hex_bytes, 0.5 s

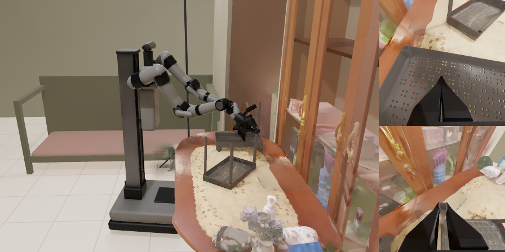R 355 623 1628, 73 44 -52, -58 0 -81, 13. L 338 783 1905, 13 67 -73, -98 0 -17, 0. Base. Camera 842, 0 34 94, 100 0 0

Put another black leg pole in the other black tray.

7BD7EB8108027F5800FFF800800800800800800FFF800800800
